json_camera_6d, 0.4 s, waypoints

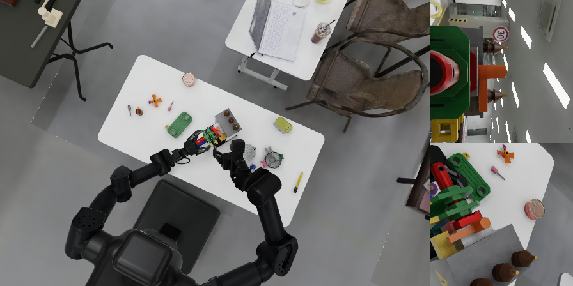R 36 23 1080, -32 -51 80, 95 -15 28, 69. L -38 -29 1231, 82 -53 -22, 52 85 -7, 76. Camera 1383, 0 -10 -100
{"right": {"position": [0.036, 0.023, 1.080], "rotation": [0.023, -0.844, -0.536, 0.948, -0.153, 0.280], "gripper": 0.069}, "left": {"position": [-0.038, -0.029, 1.231], "rotation": [-0.222, 0.055, -0.974, 0.524, 0.849, -0.072], "gripper": 0.076}}

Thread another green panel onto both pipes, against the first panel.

{"right": {"position": [0.036, 0.022, 1.080], "rotation": [0.023, -0.844, -0.536, 0.948, -0.152, 0.281], "gripper": 0.070}, "left": {"position": [-0.033, -0.031, 1.231], "rotation": [-0.219, 0.040, -0.975, 0.522, 0.849, -0.082], "gripper": 0.065}}
